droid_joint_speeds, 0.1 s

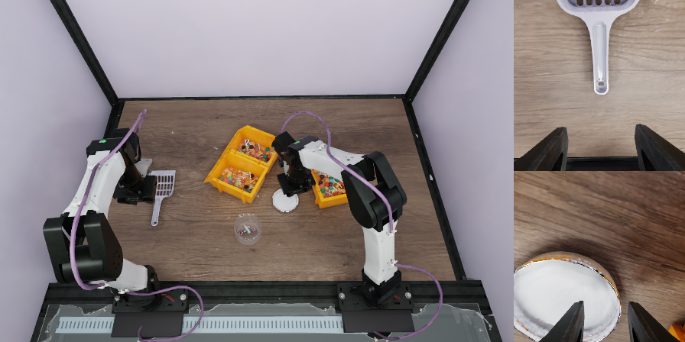R joints 32 115 80 -53 0 14, 315 -106 32, 2 0 -100, 30 -95 0, 29. L joints 5 85 67 -73 0 6, 240 332 135, -2 0 -100, 0 -100 0, 45. Camera -167 4 965, 52 1 -86, -1 -100 -1

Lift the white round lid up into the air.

[0.00, -0.02, -0.02, 0.03, 0.00, 0.01, 0.66, 0.00, 0.00, 0.00, 0.00, 0.00, 0.00, 0.48]
